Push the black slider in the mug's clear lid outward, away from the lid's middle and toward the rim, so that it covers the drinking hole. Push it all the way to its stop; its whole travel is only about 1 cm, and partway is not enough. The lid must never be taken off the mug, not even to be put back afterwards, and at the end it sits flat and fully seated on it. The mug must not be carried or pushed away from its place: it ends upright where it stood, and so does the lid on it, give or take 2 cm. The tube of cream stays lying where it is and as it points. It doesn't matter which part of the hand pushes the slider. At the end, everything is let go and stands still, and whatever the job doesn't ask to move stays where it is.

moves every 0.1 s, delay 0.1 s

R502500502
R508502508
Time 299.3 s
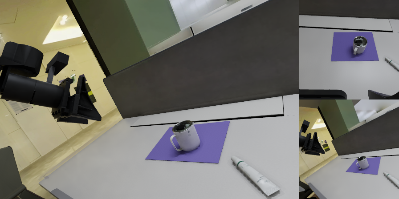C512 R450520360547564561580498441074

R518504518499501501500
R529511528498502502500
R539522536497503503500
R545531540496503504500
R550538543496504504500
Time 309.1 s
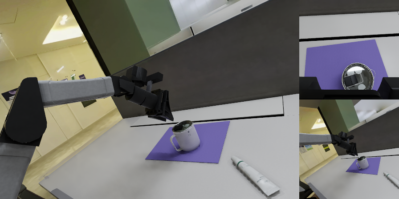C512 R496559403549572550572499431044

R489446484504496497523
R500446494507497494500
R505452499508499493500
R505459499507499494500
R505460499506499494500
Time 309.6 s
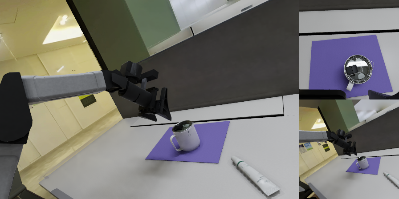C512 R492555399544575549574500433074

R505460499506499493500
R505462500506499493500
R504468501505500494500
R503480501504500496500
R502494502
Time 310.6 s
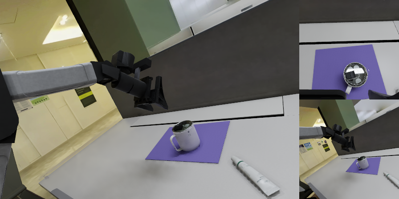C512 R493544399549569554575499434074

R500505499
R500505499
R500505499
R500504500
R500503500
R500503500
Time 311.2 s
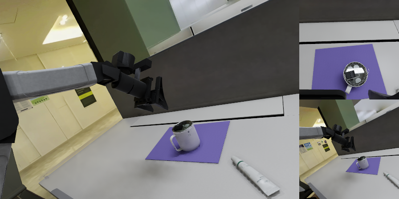C512 R493544399548569554575499434074

R500503500
R500503500
R500503500
R500502500
R500502500
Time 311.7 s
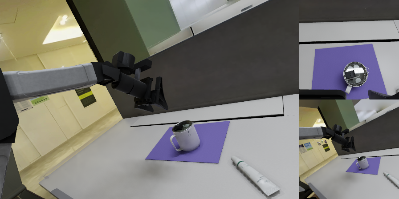C512 R493544399548569554575499434074

hold
hold
hold
hold
hold
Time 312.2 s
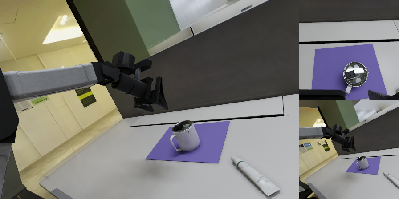C512 R493544399548569554575499434074

done
